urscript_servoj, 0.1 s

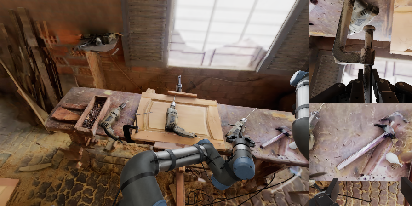R joints -121 -119 -62 -87 91 -26, 536 -863 291, 5 -1 -100, -10 -99 0, 88. L joints -156 -145 -56 -11 125 147, 408 -476 247, 81 -39 -44, 34 92 -19, 14. Camera -111 2 995, 70 -1 -71, 2 -100 3
servoj([-2.1157, -2.0715, -1.0786, -1.5192, 1.5950, -0.4606]) # right
rq_move(0) # right
servoj([-2.7238, -2.5394, -0.9784, -0.1919, 2.1836, 2.5572]) # left
rq_move(214) # left

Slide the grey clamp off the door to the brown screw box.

servoj([-2.6913, -2.4497, -1.0171, -0.2510, 2.1819, 2.3511]) # left
rq_move(255) # left
